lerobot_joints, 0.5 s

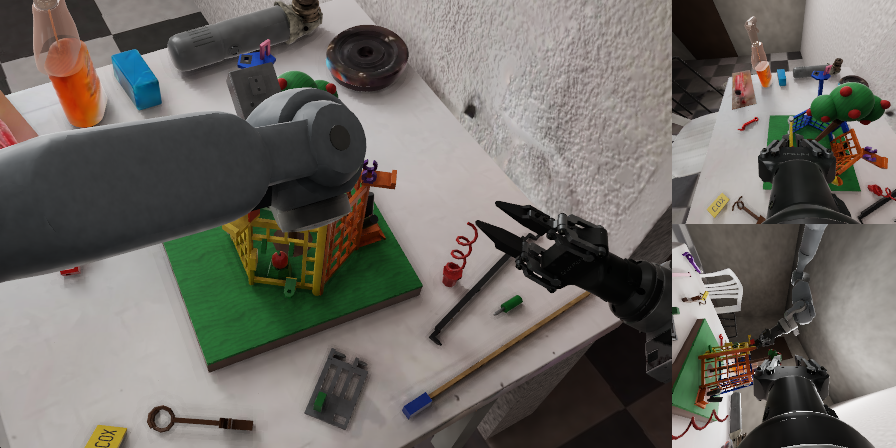R joints 0 16 -99 105 -35 6 74, 376 -174 271, 58 75 33, -11 -33 94, 34. L joints 149 61 -96 -104 -146 -1 -66, 563 50 196, 58 1 -81, 2 -100 0, 17. Camera 66 184 845, 51 -28 -81, -38 -92 8
{"right_j1.pos": -0.4, "right_j2.pos": 16.4, "right_j3.pos": -99.2, "right_j4.pos": 104.9, "right_j5.pos": -35.1, "right_j6.pos": 5.8, "right_j7.pos": 73.8, "right_grip.pos": 33, "left_j1.pos": 148.8, "left_j2.pos": 60.6, "left_j3.pos": -95.9, "left_j4.pos": -104.4, "left_j5.pos": -146.0, "left_j6.pos": -1.2, "left_j7.pos": -65.6, "left_grip.pos": 17}

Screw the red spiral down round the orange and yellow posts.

{"right_j1.pos": -11.8, "right_j2.pos": 15.9, "right_j3.pos": -94.0, "right_j4.pos": 109.8, "right_j5.pos": -22.7, "right_j6.pos": 12.1, "right_j7.pos": 77.4, "right_grip.pos": 33, "left_j1.pos": 148.8, "left_j2.pos": 60.5, "left_j3.pos": -95.9, "left_j4.pos": -104.4, "left_j5.pos": -146.0, "left_j6.pos": -1.2, "left_j7.pos": -65.6, "left_grip.pos": 17}
